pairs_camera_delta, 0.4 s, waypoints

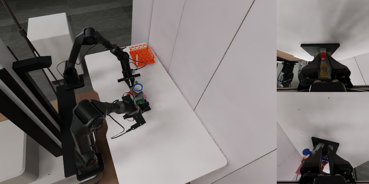R 2 125 1015, 19 23 95, -86 50 4, 16. L -48 -31 1182, 24 94 23, 92 -29 24, 14. Camera 959, 0 -63 -78

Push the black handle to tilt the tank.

R: position x=+7 y=+2 z=+4 rotation rx=-0.2 ry=-0.1 rz=+0.4 grip=-16 | L: rotation rx=+0.0 ry=+0.1 rz=+0.0 grip=-14
